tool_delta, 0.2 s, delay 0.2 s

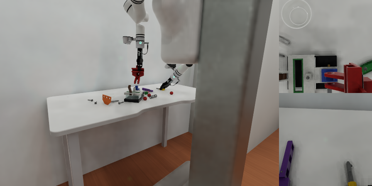R 198 255 1200, -46 71 54, 76 0 65, 31. L 2 80 996, -1 100 0, 26 0 97, 23. Camera 273, 0 24 97, 100 0 0

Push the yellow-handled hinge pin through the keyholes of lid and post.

R518476468504499496487 L499500507500500500487
